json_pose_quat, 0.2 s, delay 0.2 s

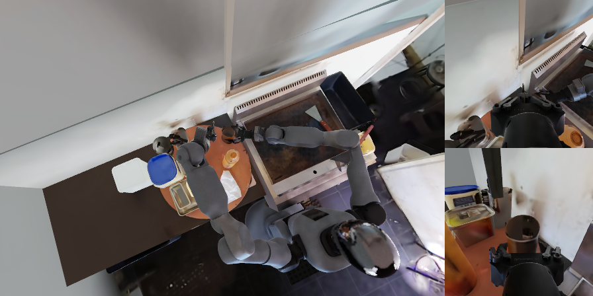R 679 189 44, 51 74 -44, 82 -57 0, 76. L 665 276 313, 50 -46 -73, -68 -74 0, 4. Camera 321 371 1345, 21 -9 -97, -40 -92 0
{"right": {"position": [0.679, 0.189, 0.044], "rotation": [0.246, -0.752, -0.392, -0.470], "gripper": 0.076}, "left": {"position": [0.665, 0.276, 0.313], "rotation": [0.133, 0.867, -0.337, 0.342], "gripper": 0.004}}

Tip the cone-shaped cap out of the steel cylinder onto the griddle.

{"right": {"position": [0.675, 0.188, 0.095], "gripper": 0.035}, "left": {"position": [0.666, 0.276, 0.313], "gripper": 0.000}}
